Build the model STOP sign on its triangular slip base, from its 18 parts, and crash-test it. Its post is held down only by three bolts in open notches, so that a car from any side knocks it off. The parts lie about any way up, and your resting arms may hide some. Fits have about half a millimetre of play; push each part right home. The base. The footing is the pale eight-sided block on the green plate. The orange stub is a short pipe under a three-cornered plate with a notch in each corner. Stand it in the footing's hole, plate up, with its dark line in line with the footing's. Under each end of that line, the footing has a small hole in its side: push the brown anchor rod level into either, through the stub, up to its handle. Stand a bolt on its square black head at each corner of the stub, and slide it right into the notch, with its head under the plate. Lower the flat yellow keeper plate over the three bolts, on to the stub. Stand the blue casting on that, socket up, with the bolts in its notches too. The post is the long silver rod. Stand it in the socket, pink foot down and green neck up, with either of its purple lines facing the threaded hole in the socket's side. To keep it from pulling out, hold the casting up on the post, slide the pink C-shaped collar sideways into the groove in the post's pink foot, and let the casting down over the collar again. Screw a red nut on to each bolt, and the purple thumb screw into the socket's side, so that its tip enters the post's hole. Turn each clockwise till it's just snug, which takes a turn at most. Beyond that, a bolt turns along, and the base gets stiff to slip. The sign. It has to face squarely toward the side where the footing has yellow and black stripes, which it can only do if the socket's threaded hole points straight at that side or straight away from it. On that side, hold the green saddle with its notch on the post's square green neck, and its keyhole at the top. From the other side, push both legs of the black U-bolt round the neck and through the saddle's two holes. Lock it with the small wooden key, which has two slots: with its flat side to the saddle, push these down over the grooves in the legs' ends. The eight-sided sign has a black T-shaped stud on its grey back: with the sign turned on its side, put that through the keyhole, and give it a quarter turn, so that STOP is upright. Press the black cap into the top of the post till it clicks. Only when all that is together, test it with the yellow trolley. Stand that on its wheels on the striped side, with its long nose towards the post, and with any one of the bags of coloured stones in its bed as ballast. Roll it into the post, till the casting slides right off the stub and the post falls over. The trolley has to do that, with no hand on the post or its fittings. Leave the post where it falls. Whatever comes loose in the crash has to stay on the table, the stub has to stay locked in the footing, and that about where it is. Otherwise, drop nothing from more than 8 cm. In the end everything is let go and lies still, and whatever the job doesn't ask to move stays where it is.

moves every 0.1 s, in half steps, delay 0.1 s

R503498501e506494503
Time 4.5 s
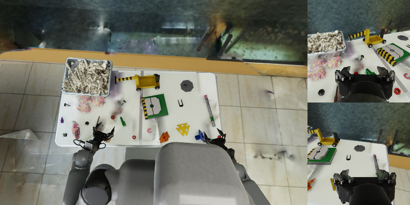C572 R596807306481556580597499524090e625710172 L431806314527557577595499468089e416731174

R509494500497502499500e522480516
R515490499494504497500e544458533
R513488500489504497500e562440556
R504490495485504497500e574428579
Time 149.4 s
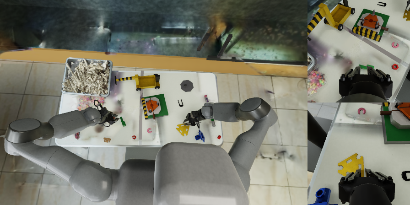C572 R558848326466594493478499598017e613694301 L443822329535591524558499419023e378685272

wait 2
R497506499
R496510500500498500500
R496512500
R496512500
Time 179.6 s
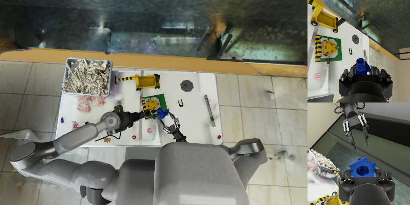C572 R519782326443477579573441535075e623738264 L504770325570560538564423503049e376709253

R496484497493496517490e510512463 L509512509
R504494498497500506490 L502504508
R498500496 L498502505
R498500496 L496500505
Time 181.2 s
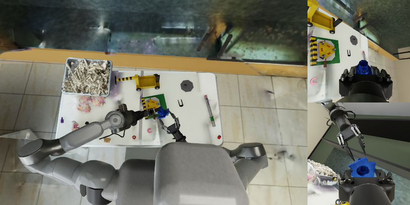C572 R519779325445474579578452539075e625739260 L508773328571559539564423500049e379716257

L513512507
L513512504
L508508503
L508506503
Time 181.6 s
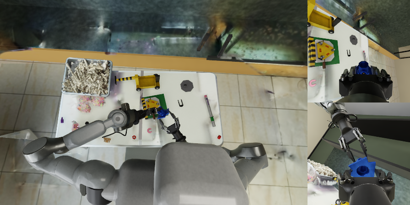C572 R518779325445474579578452539075e625739260 L510775330571560538565424500049e381719259

L509508504
L511510503
L509510504
L505506502497500499460
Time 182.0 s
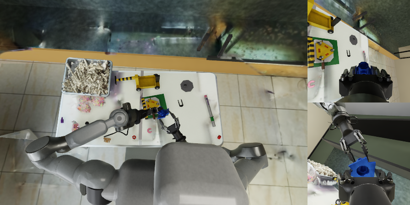C572 R518779325445474579578452539075e625739260 L512776331571560538565424500049e382720260

L502502499498500501460
L502500499500500500462
L502500499500500500468
L502500499500500500468
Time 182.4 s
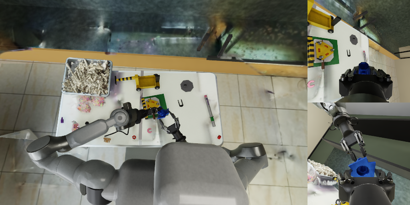C572 R518779325444474579578452539075e625739260 L512777331570560538565424500033e383721261

L502500499500500500468
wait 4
R499500498500500500515
R499500498500500500515
R499500498500500500514
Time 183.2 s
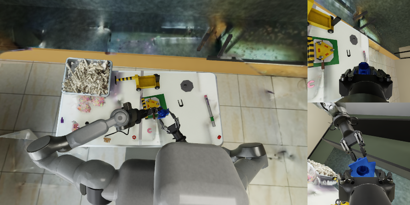C572 R519779326445474579578452539079e625739260 L512777331570560538565424500033e383721261

R497502499500500500505
hold
hold
hold
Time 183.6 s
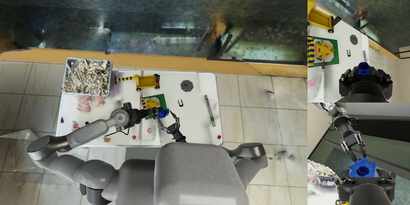C572 R518779325445474579578452539088e625739260 L512777331570560538565424500033e383721261

R519512481495500498500
R538524460491500496500
R551548467467502488500 L494520514518516504490
R553562489447504480500e567428463 L488540529534530509490
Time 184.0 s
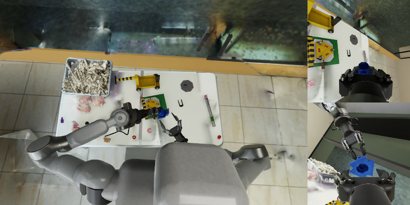C572 R522783321444481581577452542088e628736257 L513777331571559538565424496033e383721261

R556554500442504480500e569412469 L475560538536532513490
R561548505442506480500 L475556540538532512490
R557546506442504478500 L476556541539532514490
R555544506442504478500 L478556541539532514490
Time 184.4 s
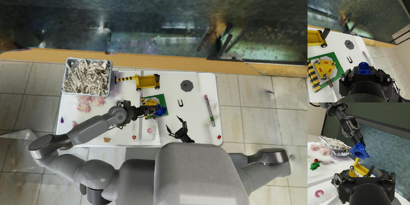C572 R532799320447526581572463559088e639721252 L510786338576554535565436459033e384722263

R556542512446506478500 L476554541538532512490
R552538514447506480500 L475556542538532512490
R550538515445504481500 L476556544539532514490
R550538519447504480500 L477554543540532513490
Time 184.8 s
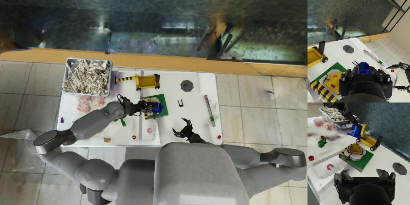C572 R543812319457567561569481570088e645709251 L507796345580551531555457428033e387724267

R544532524454504481500 L476554544540532511490
R535528525460504484500 L475556542538532512490e526502543
R519518524473502491500 L475556542536530513490e527502544
R509508522484502495500e486490543 L475554540533528512490
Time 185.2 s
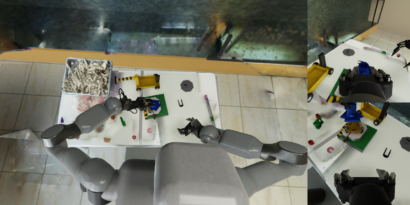C572 R552821319468588534569497572088e644706256 L504807351584549525536485408033e392726274

R504504512494500497500e492486533 L482550527520516508490
R501498511 L489548517508504503490
R500498504 L494534505
L494526501
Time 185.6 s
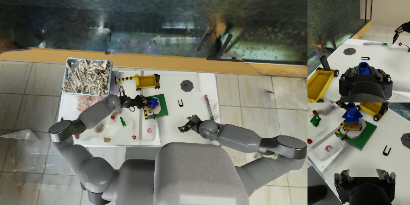C572 R553822321470591530569499572088e643704261 L502816356584549522526499403033e396728279

L496510505
Re498492510 L499502503
Re498492510
hold
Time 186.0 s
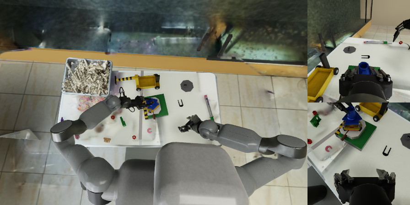C572 R553822321470591530569499572088e642704262 L501818356584550522526498404033e397729279

hold
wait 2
L498506501501500502490
L498510501
L498510501499500503490
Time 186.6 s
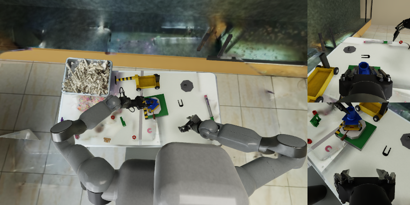C572 R553822321470591530569499572088e642703262 L501818356584550522526499404033e398729280

L499510503
L499508503
L499504503
L500504500
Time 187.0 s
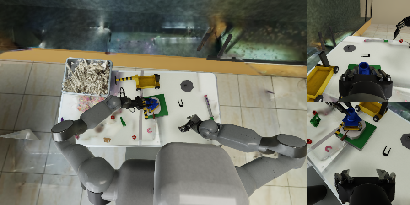C572 R553822321470591530569499572088e642703262 L501820356583551522526499404033e398730280

L500506500
L502506499
L500506500
L500504500
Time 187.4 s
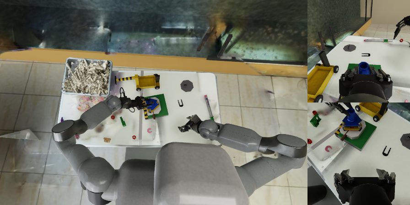C572 R553822321470591530569499572088e642703262 L501821356583551522526499404033e398730280

L500506500
L500506500
L500506500
L500506500
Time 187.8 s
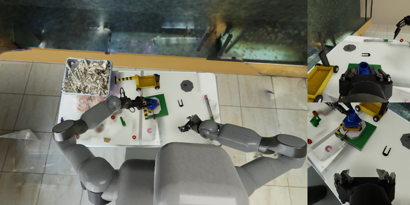C572 R553822321470591530569499572088e642703262 L501821356583551522526499404033e399730280

L499508498
L499510498
L500500500
L500500500500500500490
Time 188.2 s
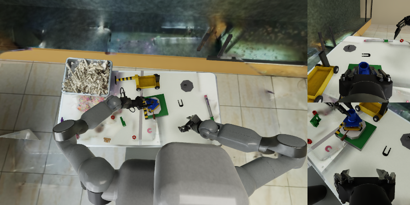C572 R553822321470591530569499572088e642703262 L502821356583550522526499404033e399731280

hold
hold
hold
hold
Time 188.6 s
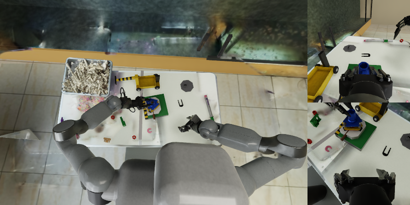C572 R553822321470591530569499572088e642703262 L502821356583550522526499403033e399731280

L498502501
L500504500
hold
L500504500
L500500500
hold
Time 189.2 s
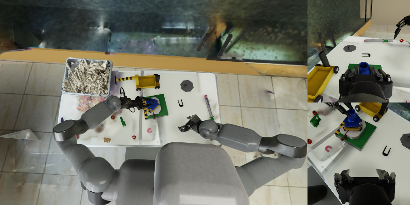C572 R553822321470591530569499572088e642703262 L501821356584550522526499403033e399731280

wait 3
L499498498
L497498499496500502490
hold
L500498500
L500500500
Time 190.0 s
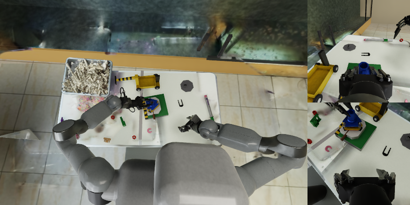C572 R553822321470591530569499572088e642703262 L501822356583551521526498404033e399730280

hold
L500502500
L500504500
L500504500
L499506498
L501504497
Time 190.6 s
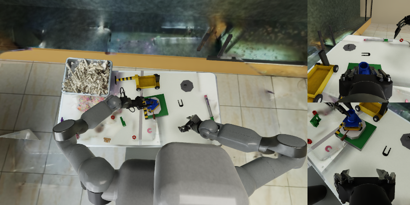C572 R553822321470591530569499572088e642703262 L501822356583551522526498404033e399731281

L501506497
L502504499
L502504499
L501504497
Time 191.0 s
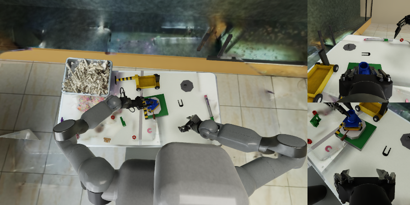C572 R553822321470591530569499572088e642703262 L501822356583551522526498404033e399731281

L501506497
L501506497
L501506497
L501504497
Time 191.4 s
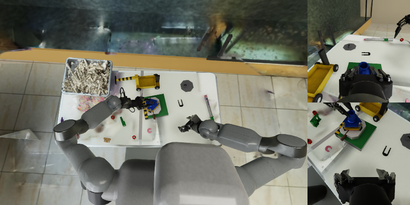C572 R553822321470591530569499572088e642703262 L501823356583551522526498404033e400731281

L501506497
L503506496
L503506496
L502504499
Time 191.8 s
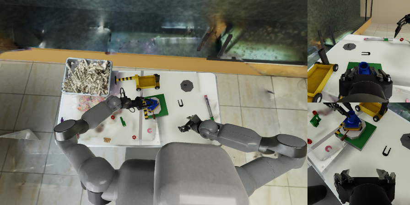C572 R553822321470591530569499572088e642703262 L501823356583551522526498404033e400731281

L502504499
L501504497
L501506497
L502508499
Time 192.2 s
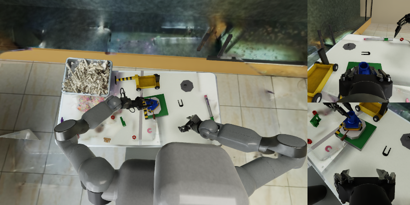C572 R553822321470591530569499572088e642703262 L501824356583551522526498404033e400732281

L500510500
L500508500
L499504498
hold
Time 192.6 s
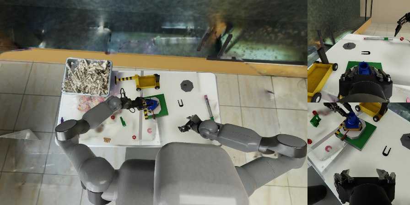C572 R553822321470591530569499572088e642703262 L501825356583551521526498404033e401732281

hold
R522506507508482489500 L499502498500500500514
R542512512518464477500 L499502498500500500514
R557516514520458474492 L469486489500498500513
R557516511520456474492 L438470480499498503505
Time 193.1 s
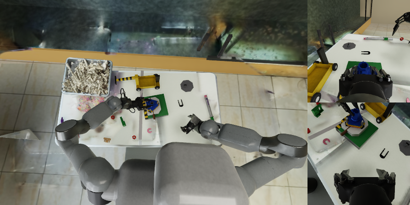C572 R557823323473591533555486582088e643701263 L501825355583551521526498403043e399731280

R561516514521456471489e500468513 L399476466493490517500
R558516513520458474493e499466516 L391482450487484527500
R555514514520456474492 L391486437485480532500
R557516515519456472494 L391492433483480533500
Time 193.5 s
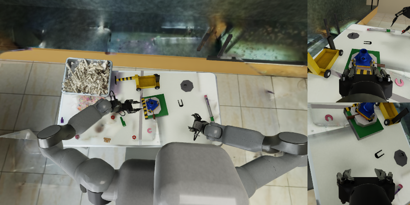C572 R567826326479589540521465591077e643696264 L479822348572565525536496407046e387720271

R557516514519456472492 L393494432482480534500e451424453
R557516514522458473494 L389496433483478536500e460428458
R557518511520458474492 L402496440485482532500
R559518510519458472494 L413496446487484527500
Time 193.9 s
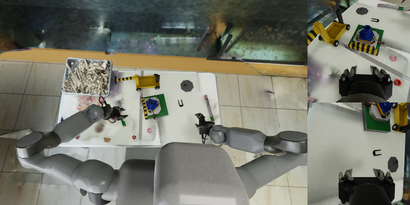C572 R577828330482586547484450585068e643693265 L455822335548584525552496415046e377706261

R561516514521456471492 L442496467491488518500
R556516512520456474494 L464496478495492512500
R558518513519458472492e490488521 L486498491498498505500
R558518513521458471494e489492526 L495498498
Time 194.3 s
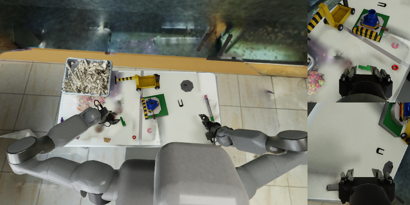C572 R587831332482582555449445566060e643691266 L444822329535591524558498419046e374701256

R555518514521454471492
R557518514519456472494
R559518514520456474492
R557518514522456473494
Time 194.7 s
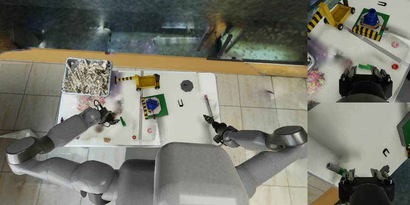C572 R596834335478576561422449535052e640691271 L443822328535591523558499419046e374701256

R559522510521456471492
R556522507519456472494
R555522510519458472492
R552524509518458473494e493530504 Le500492509
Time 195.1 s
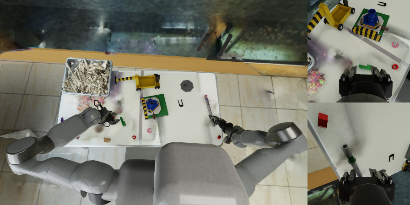C572 R607837337472571565407463500043e638694275 L443822329535591523558499419046e374701256

R526530516510474484500e496536500 Le500490509
R511532526505492493500
R491526518
R490518512
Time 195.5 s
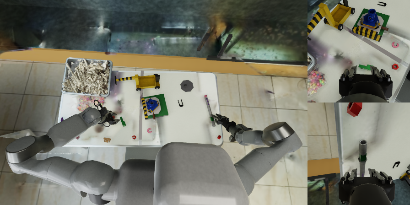C572 R611842341469569565405473484039e636700276 L443822329535591523558499419046e374700257

R496508505e503510492
R498504501e507506487
R504500498
R505502497
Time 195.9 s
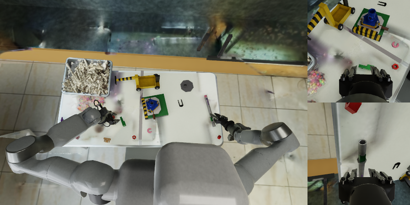C572 R610844342468569565405473483039e635702276 L443822329535591523558499419046e374700257

hold
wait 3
R499504503
R497508506
R495510507
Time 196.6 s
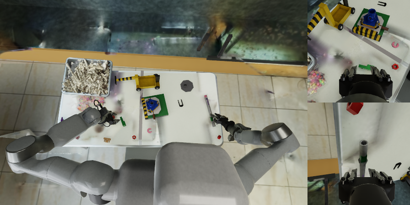C572 R611844342469569565405473483039e635702276 L443822329535591523558499419046e374700257

R490510507
R492512506e503516489
R492510506e506514486
R500508509
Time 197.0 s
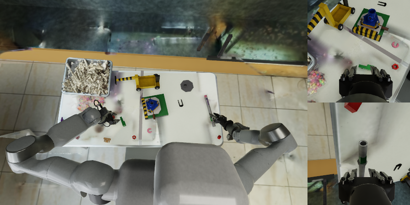C572 R609846343468569565405473483039e635705276 L443822329535591523558499419046e374700257

R499512507
R495510507
R490510507
R491510509e501514493
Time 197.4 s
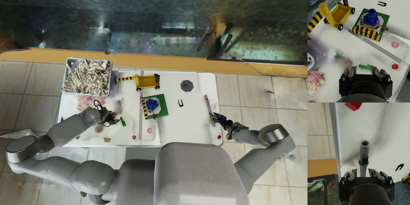C572 R610848345469569565405473483039e635707275 L443822329535591523558499419046e374700257

R491508509e502514490
R497508508
R500510509
R497508506
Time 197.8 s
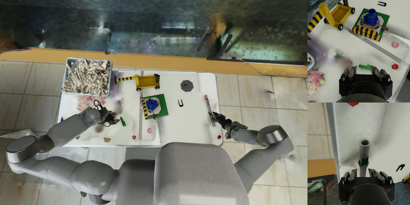C572 R609850346469569565405473483039e634709275 L443822329535591523558499419046e374700257

R491504505
R493504504
R494504505e503508489
R496504505e505508488
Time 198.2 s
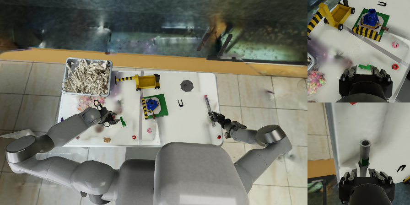C572 R608851347469569565405473483039e634710275 L443822329535591523558499419046e374700257

R502502504
R503504501
R499504503
R496504502
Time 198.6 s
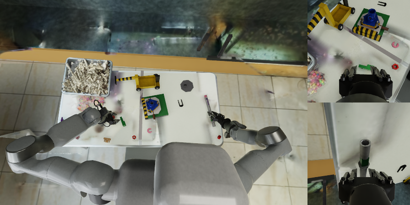C572 R608851348469569565405473483039e634711274 L443822329535591523558499419046e374700257

R496502500500498500461
R496502500500498500461
R496502500500500500472
R498502501500500500479
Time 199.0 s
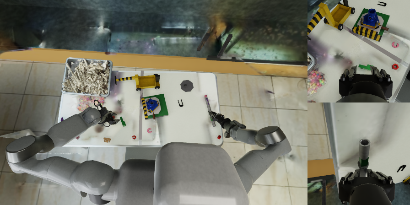C572 R608851348468569565405473483022e634711274 L443822329535591523558499419046e374700257

R499502498500500500479
R500500500500500500479
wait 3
R497470499
R494438501498502501490
R473426509491510509490
R455432517486516512490
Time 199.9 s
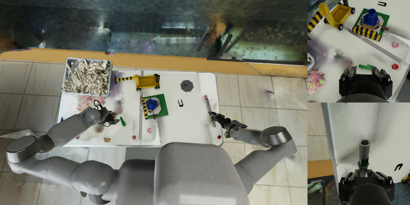C572 R606846347469571563405472485022e637706272 L443822329535591523558499419046e374700257

R435440518483518515490
R430444518481518516490
R450458517489512513490
R447458520490512512490
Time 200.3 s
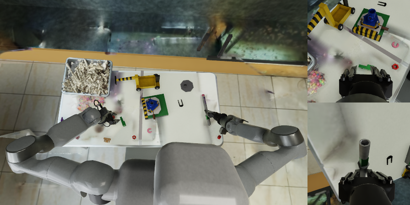C572 R595838348470577556407463501022e639697271 L443822329535591523558499419046e374700257

R444460513482518514490
R446460517489512513490
R446456521490512512490
R443460511482516514490
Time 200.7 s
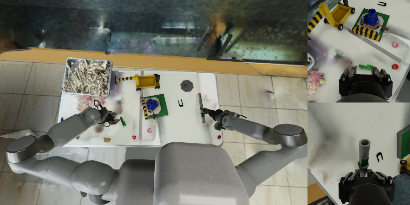C572 R586832349470581550411457516022e640693271 L443822329535591523558499419046e374700257

R443462516489510513490
R446460521490512512490
R439460513482516514490
R443462516489510513490
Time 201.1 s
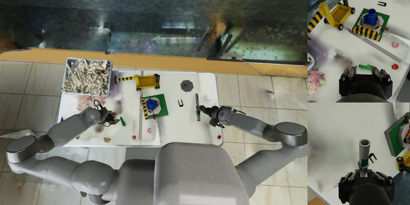C572 R577827349468585542417453531022e639691273 L443822329535591523558499419046e374700257

R443460520490510512490
R440462511482516514490
R442462514488512511490e487484523
R442460519488512511490e484484526
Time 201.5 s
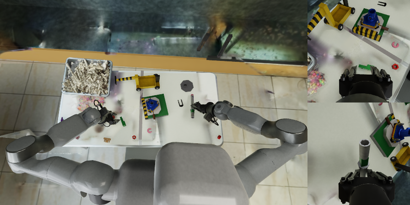C572 R567821351465587535425451545022e638689276 L443822329535591523558499419046e374700257

R438462512482514514490
R447464514488510511490
R447464516489512510490
R439462513482516514490
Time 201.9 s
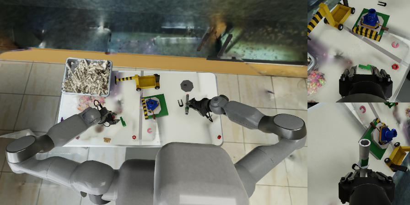C572 R557816352461588528434453558022e635688280 L443822329535591523558499419046e374700257

R444464513489510513490
R447462519489510510490
R444462513481516512490
R448464518488512511490
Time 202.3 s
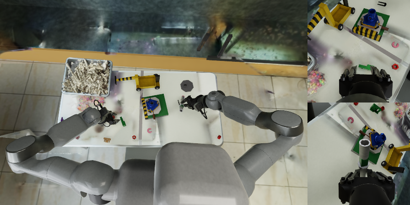C572 R547810352457588520444456570022e632687283 L443822329535591523558499419046e374700257

R449464519489514510490
R444464513482518514490
R448468513488512511490
R451470514487512509490e480494522
